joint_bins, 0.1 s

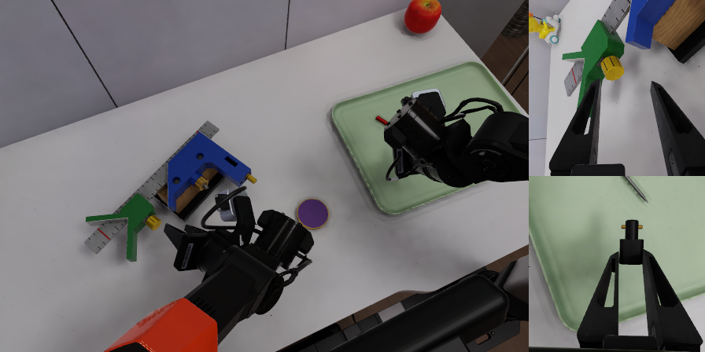R joints 26 90 -55 36 -30 38, 278 -288 85, 46 -32 -83, -33 -93 18, 17. L joints -59 111 -67 33 68 -24, 306 144 96, 79 44 -42, -2 -67 -74, 38. Camera 91 90 687, 38 -17 -91, -40 -92 0

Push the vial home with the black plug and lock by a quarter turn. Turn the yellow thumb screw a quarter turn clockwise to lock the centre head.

139 131 121 135 123 133 3 130 122 132 119 121 141 108
